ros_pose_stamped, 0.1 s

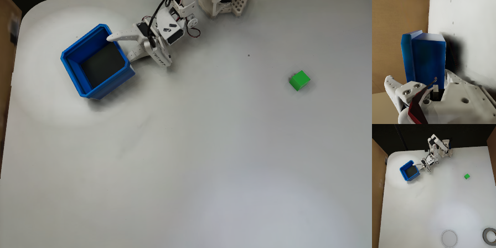R 123 -225 39, 46 -85 -25, -10 24 -97, 74. Camera 474 -108 610, -33 0 -94, 8 100 -3
pose: {position: {x: 0.1229, y: -0.2252, z: 0.0392}, orientation: {x: -0.186, y: 0.770, z: -0.590, w: 0.158}}
gripper: {position: 0.0742}

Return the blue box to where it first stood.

pose: {position: {x: 0.1212, y: -0.2244, z: 0.0363}, orientation: {x: -0.186, y: 0.772, z: -0.588, w: 0.157}}
gripper: {position: 0.0755}
